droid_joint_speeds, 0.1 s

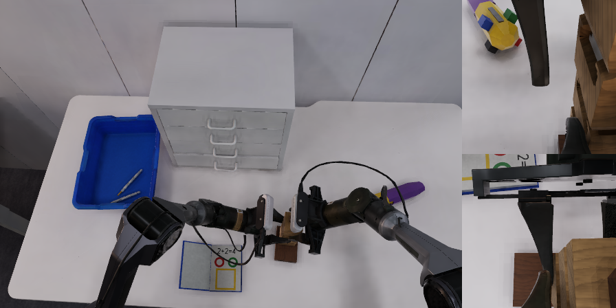R joints 16 91 -43 47 41 -104, 254 -119 138, 6 55 -83, 99 -10 0, 69. L joints -37 132 -61 70 -56 -23, 249 -101 87, -8 -91 -40, -100 9 0, 46. Camera 1 7 1014, 46 4 -89, 2 -100 -4

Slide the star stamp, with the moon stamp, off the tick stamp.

[-0.01, -0.01, 0.02, 0.01, 0.00, -0.02, 0.29, 0.00, 0.00, 0.00, 0.00, 0.00, 0.00, 1.00]
